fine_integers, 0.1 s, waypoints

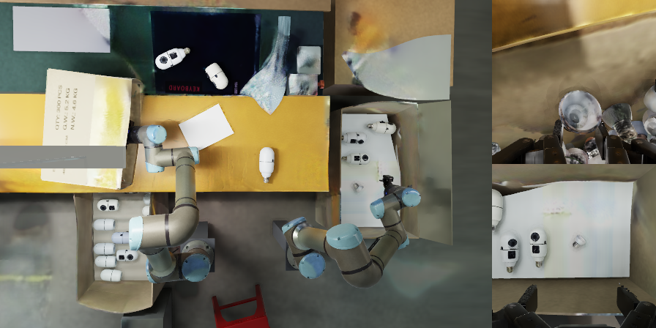R 307 -627 600, 0 1 -100, -100 1 0, 87. L 562 610 609, -1 68 -73, -94 25 24, 38. Camera 520 190 2660, -4 -8 -100, 0 -100 8
30734,-62671,59992,-22131,22254,88,8721,56235,60998,60885,-14865,21220,8405,3818

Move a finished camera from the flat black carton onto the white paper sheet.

30714,-62662,59991,-22200,22263,23,8760,56320,58976,62831,-14792,21285,8424,3858
